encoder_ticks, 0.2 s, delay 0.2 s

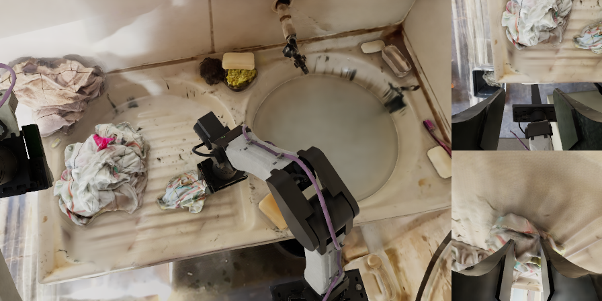R joints 26 111 66 -38 -5 101, 309 -24 -1, 7 14 -99, -96 -25 -11, 28. L joints 11 84 111 -88 6 10, 269 271 316, 49 -1 -87, -1 -100 1, 57. Camera -10 -13 946, 39 -7 -92, -19 -98 0
2341,3308,2797,1620,1987,3197,28,2176,3009,3312,1045,2115,2161,57

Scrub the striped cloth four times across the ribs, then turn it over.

2309,3441,2945,1565,2033,3187,18,2176,3009,3312,1045,2115,2161,58
